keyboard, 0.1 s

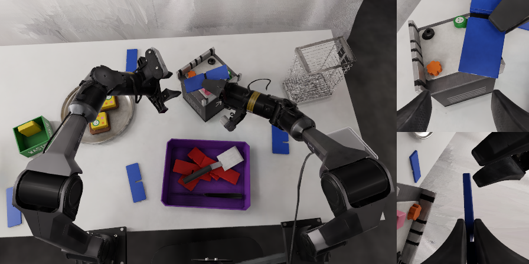R 10 665 411, -85 18 50, -31 -93 -21, 8. L -91 670 419, 65 66 38, 40 13 -91, 56. Camera 906, -2 93 38, 100 2 0

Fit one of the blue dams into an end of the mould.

R> d3 r2 w6 k4 e4 j2 x8 L> a14 f11 w14 k2 q5
